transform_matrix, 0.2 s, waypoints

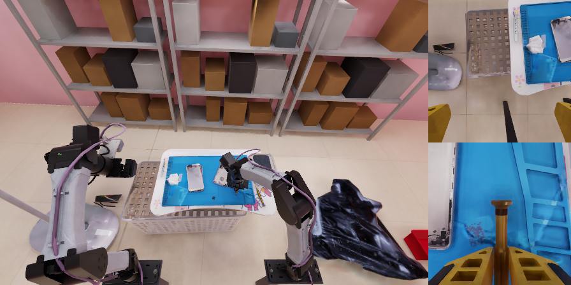R 359 -122 42, 24 -13 -96, -20 -98 8, 12. L 278 349 309, 44 -3 -90, -4 -100 2, 94. Camera -103 13 897, 66 -2 -75, -1 -100 2
right matrix: 0.950 -0.195 0.242 0.359 -0.169 -0.978 -0.125 -0.122 0.261 0.078 -0.962 0.042; gripper: 0.012
left matrix: 0.896 -0.036 0.443 0.278 -0.023 -0.999 -0.033 0.349 0.444 0.019 -0.896 0.309; gripper: 0.094

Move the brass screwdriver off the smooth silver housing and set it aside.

right matrix: 0.931 -0.182 0.316 0.362 -0.169 -0.983 -0.069 -0.118 0.323 0.010 -0.946 0.043; gripper: 0.009
left matrix: 0.896 -0.036 0.443 0.277 -0.023 -0.999 -0.033 0.349 0.444 0.019 -0.896 0.309
